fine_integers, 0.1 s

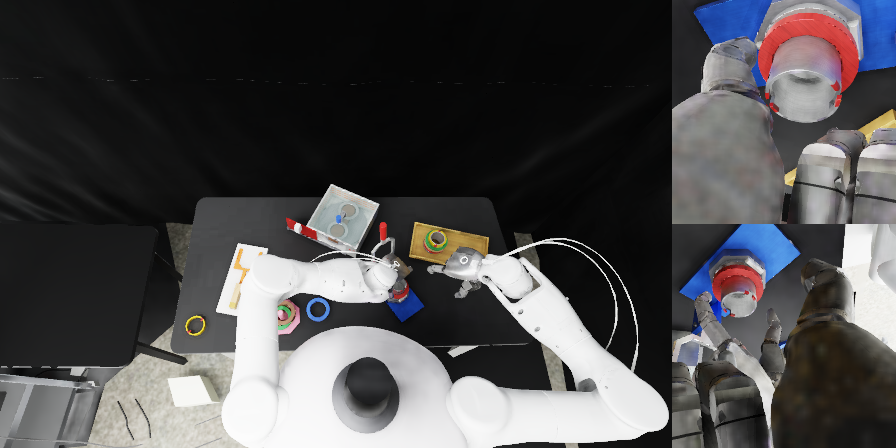R 345 -272 238, 0 0 -100, -74 -67 0, 83, tips -53 -54 197, -49 -150 196, -18 -80 94, 2 -80 88, 23 -81 82. L 385 -138 96, -2 2 -100, 84 -55 -3, 84, tips -52 55 197, -52 153 196, -17 77 97, 3 78 91, 24 78 85. Camera 8 50 1295, 45 1 -90, 0 -100 -1
34544,-27162,23754,-28672,12810,-76,8335,-5251,-5422,19682,-4888,-15049,19625,-1831,-7971,9398,183,-8043,8774,2306,-8087,8171,38467,-13830,9595,-27388,-14839,202,8427,-5230,5489,19691,-5216,15323,19637,-1715,7732,9740,262,7761,9146,2398,7845,8492

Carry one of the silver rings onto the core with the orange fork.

34533,-27158,23749,-28661,12822,-59,8613,-5239,-5456,19688,-4860,-14976,19637,-1831,-7971,9398,183,-8043,8774,2305,-8090,8168,38272,-13572,10866,-27369,-14864,205,8707,-5221,5511,19694,-5208,15304,19641,-1715,7732,9740,260,7765,9143,2400,7842,8495
